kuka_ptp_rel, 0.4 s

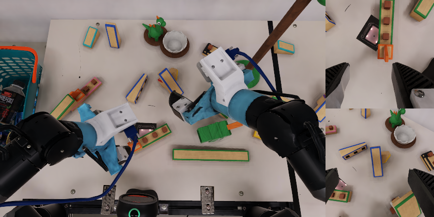R joints 24 73 -58 15 37 -19, 320 -92 198, 55 44 -72, 61 -79 -2, 94. L joints -41 76 -55 -6 59 23, 204 92 118, 16 -25 -96, -85 -52 0, 56. Camera 117 -22 690, 28 1 -96, 1 -100 0

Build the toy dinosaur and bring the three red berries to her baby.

R: PTP_REL {A1 0.04, A2 -0.01, A3 0.00, A4 -0.06, A5 0.02, A6 0.07}
R: GRIP(93.8)
L: PTP_REL {A1 -3.67, A2 2.35, A3 0.79, A4 1.06, A5 -2.04, A6 -3.03}
L: GRIP(57.7)
